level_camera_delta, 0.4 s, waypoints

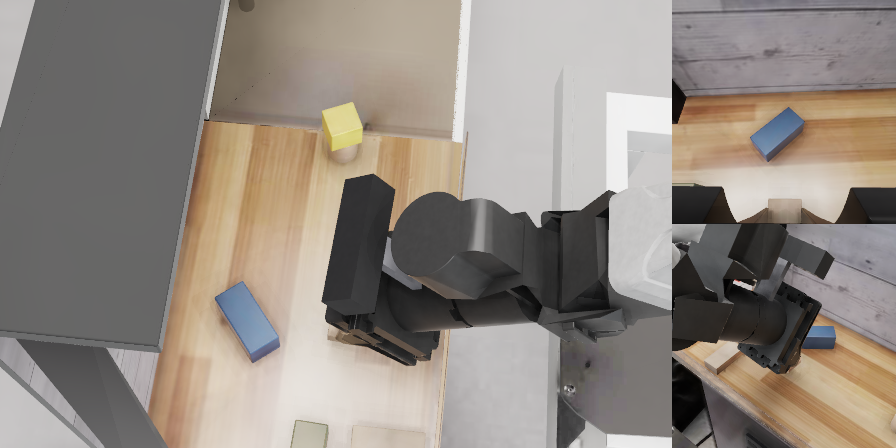R 14 790 258, -76 64 14, 18 0 98, 25. Camera 831, 0 92 40, 100 0 0

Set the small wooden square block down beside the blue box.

R501516505499498500490
